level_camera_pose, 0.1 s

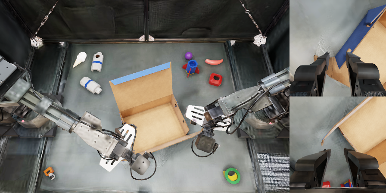R 183 715 232, -13 99 10, -94 -15 32, 26. L -98 723 150, 3 98 18, 55 -17 82, 28. Camera 828, -2 90 43, 100 2 0
R546679308487599510406485532026 L475681288503598518555483582028

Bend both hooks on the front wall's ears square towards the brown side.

R551680307485598512411482542024 L473681281504598519546481587028
